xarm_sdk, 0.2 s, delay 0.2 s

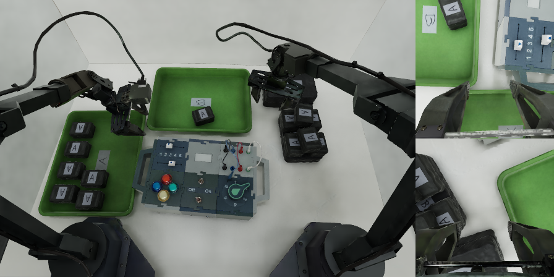R 422 -173 129, -1 0 -100, 41 91 0, 66. L 357 217 124, -1 -42 -91, -100 -2 2, 66. Camera -3 0 746, 44 3 -90, 1 -100 -2
right.set_servo_cartesian([422.3, -172.6, 129.0, -179.8, -0.7, 155.7])
right.set_gripper_position(838)
left.set_servo_cartesian([356.7, 216.7, 124.3, 178.6, -25.0, -88.5])
left.set_gripper_position(841)

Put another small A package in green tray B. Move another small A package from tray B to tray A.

right.set_servo_cartesian([407.6, -282.4, 150.0, -180.2, -0.5, 170.0])
right.set_gripper_position(850)
left.set_servo_cartesian([428.0, 104.4, 155.9, 180.0, -40.1, -89.9])
left.set_gripper_position(850)
